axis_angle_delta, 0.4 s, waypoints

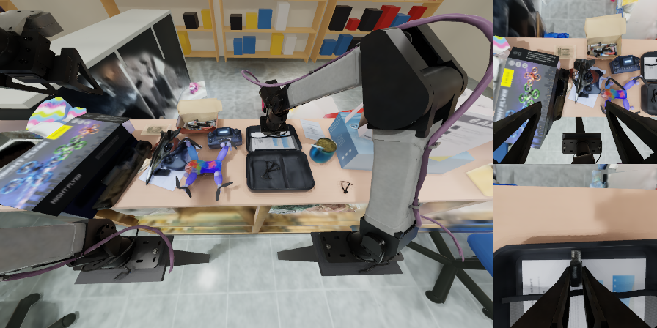R 455 -122 19, 42 2 -91, 4 -100 0, 16. L 282 355 304, 46 1 -89, 1 -100 -1, 90. Camera -21 -3 458, 57 -2 -82, -2 -100 1

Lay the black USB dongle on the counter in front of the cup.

right position: -2.5 -1.9 7.6; rotation: -0.41 0.91 0.00 0.4; gripper: 0.1
